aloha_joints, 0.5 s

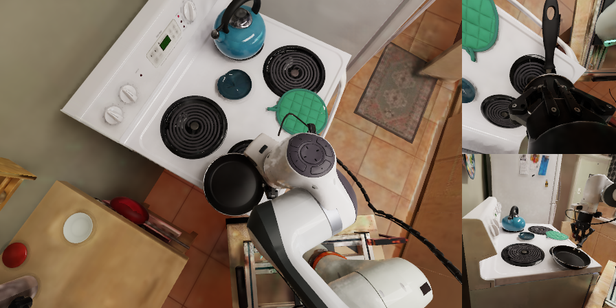R joints 17 -37 16 -159 11 126 -65, 297 186 105, 2 3 -100, -100 4 -2, 23. Camera 225 300 749, 22 -2 -97, -6 -100 1
[0.294, -0.647, 0.273, -2.771, 0.197, 2.198, -1.142, 0.26]

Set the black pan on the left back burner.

[0.298, -0.654, 0.232, -2.843, 0.190, 2.274, -1.277, 0.54]
